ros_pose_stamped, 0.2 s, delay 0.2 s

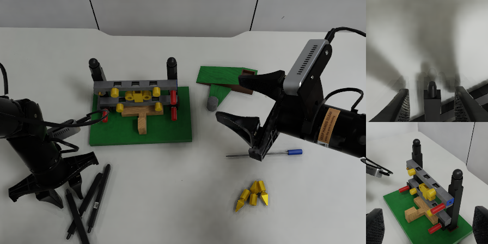R 298 -96 235, 48 83 -28, 87 -50 1, 69. L 198 217 19, -30 -15 -94, 46 -89 0, 34. Camera 11 -14 700, 47 0 -89, 1 -100 0
right_pose: {position: {x: 0.2979, y: -0.0956, z: 0.2352}, orientation: {x: -0.692, y: -0.405, z: -0.520, w: 0.296}}
right_gripper: {position: 0.0692}
left_pose: {position: {x: 0.1983, y: 0.2170, z: 0.0185}, orientation: {x: 0.958, y: 0.231, z: -0.166, w: 0.038}}
left_gripper: {position: 0.0338}

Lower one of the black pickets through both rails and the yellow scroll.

right_pose: {position: {x: 0.2979, y: -0.0956, z: 0.2352}, orientation: {x: -0.692, y: -0.405, z: -0.519, w: 0.297}}
right_gripper: {position: 0.0702}
left_pose: {position: {x: 0.1983, y: 0.2168, z: 0.0185}, orientation: {x: 0.958, y: 0.230, z: -0.166, w: 0.038}}
left_gripper: {position: 0.0000}
